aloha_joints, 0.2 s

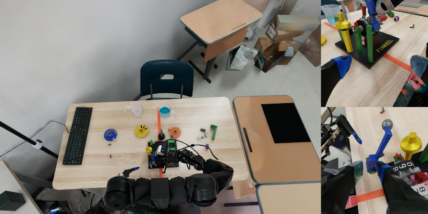R joints 26 40 -70 91 48 27 -15, 198 35 136, 5 86 -51, 93 -23 -30, 21. L joints 25 -37 33 67 -1 -13 -58, 135 97 92, 63 -77 -14, -77 -63 1, 91. Camera -87 -10 1242, 50 0 -87, -3 -100 -2
[0.432, -0.647, 0.575, 1.167, -0.020, -0.229, -1.021, 0.99, 0.460, 0.696, -1.225, 1.594, 0.844, 0.471, -0.256, 0.23]

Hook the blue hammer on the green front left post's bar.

[0.432, -0.647, 0.575, 1.167, -0.020, -0.229, -1.021, 1.00, 0.440, 0.686, -1.201, 1.601, 0.997, 0.401, -0.327, 0.17]
